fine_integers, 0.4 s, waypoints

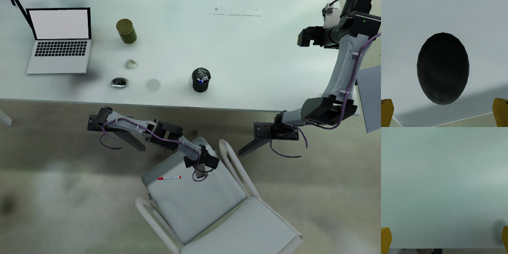R 277 -449 314, 46 1 -89, 0 -100 -1, 93. L -132 -32 -216, 1 2 -100, -31 95 2, 85. Camera -273 -3 1028, 26 1 -97, 5 -100 0
27737,-44867,31420,-30410,74,-7417,9300,-13233,-3158,-21552,-4920,30926,285,8499

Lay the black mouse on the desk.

27736,-44864,31427,-30409,72,-7420,9300,-13290,-3391,-25842,-4758,31010,141,8360
